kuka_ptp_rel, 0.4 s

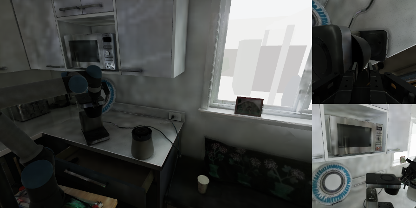R joints -215 -111 106 -84 -57 -1, 428 22 513, 31 44 -84, -48 -69 -54, 20. Camera -304 -721 868, 87 35 -35, 37 -93 -1

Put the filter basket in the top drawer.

PTP_REL {A1 0.46, A2 0.14, A3 0.68, A4 -1.14, A5 0.04, A6 0.54}
